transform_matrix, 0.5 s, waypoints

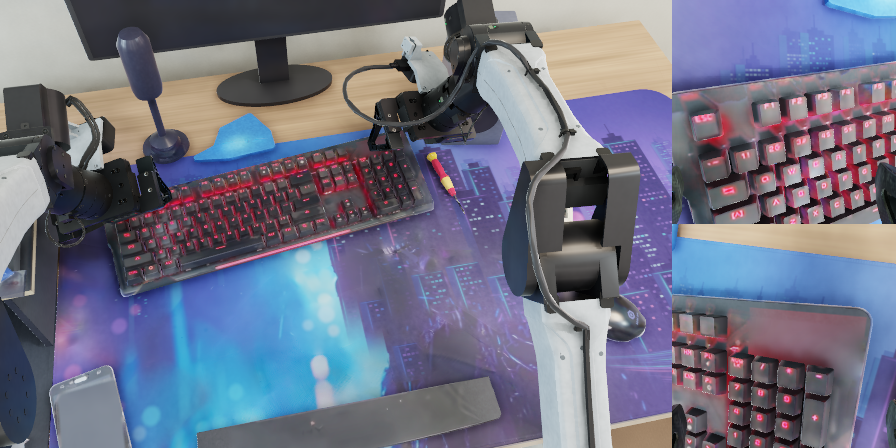R 564 -205 84, 33 41 -85, 26 -91 -33, 98. L 519 177 84, 42 -30 -85, -3 -95 32, 98. Camera -15 4 751, 56 -11 -82, -19 -98 0
right matrix: 0.908 0.257 0.330 0.564 0.110 -0.908 0.405 -0.205 0.403 -0.332 -0.853 0.084; gripper: 0.098
left matrix: 0.906 -0.030 0.423 0.519 0.109 -0.947 -0.301 0.177 0.410 0.319 -0.855 0.084; gripper: 0.098

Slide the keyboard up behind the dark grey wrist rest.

right matrix: 0.907 0.255 0.334 0.567 0.107 -0.909 0.403 -0.206 0.407 -0.330 -0.852 0.065
left matrix: 0.904 -0.033 0.425 0.516 0.107 -0.948 -0.301 0.184 0.413 0.318 -0.854 0.072
